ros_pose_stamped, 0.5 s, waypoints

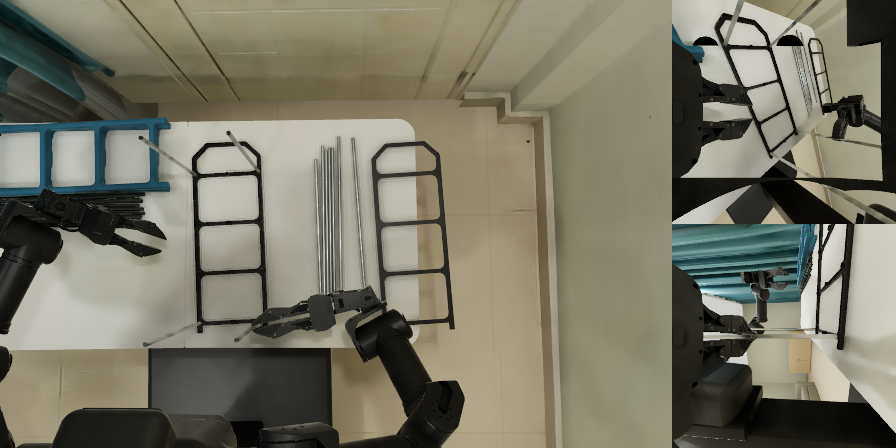R 195 -131 199, -21 98 2, -98 -21 0, 8. L 388 124 130, -25 -66 -71, -93 36 0, 26. Camera 319 -307 1434, 9 0 -100, -1 -100 0
right_pose: {position: {x: 0.1946, y: -0.1310, z: 0.1992}, orientation: {x: -0.546, y: 0.439, z: 0.554, w: 0.449}}
right_gripper: {position: 0.0084}
left_pose: {position: {x: 0.3880, y: 0.1244, z: 0.1299}, orientation: {x: 0.522, y: -0.763, z: 0.217, w: 0.314}}
left_gripper: {position: 0.0264}

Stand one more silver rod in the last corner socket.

right_pose: {position: {x: 0.1934, y: -0.1309, z: 0.1915}, orientation: {x: -0.551, y: 0.436, z: 0.551, w: 0.450}}
right_gripper: {position: 0.0000}
left_pose: {position: {x: 0.3876, y: 0.1242, z: 0.1297}, orientation: {x: 0.521, y: -0.763, z: 0.217, w: 0.314}}
left_gripper: {position: 0.0273}
